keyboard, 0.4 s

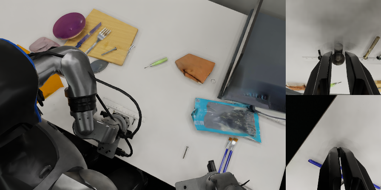R 170 744 9, -2 100 1, -20 -1 98, 4. L -58 740 190, 16 91 37, -91 -1 40, 17. Camera 756, 0 94 35, 100 0 0

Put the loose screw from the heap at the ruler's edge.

R> r11 x4 L> r9 x1
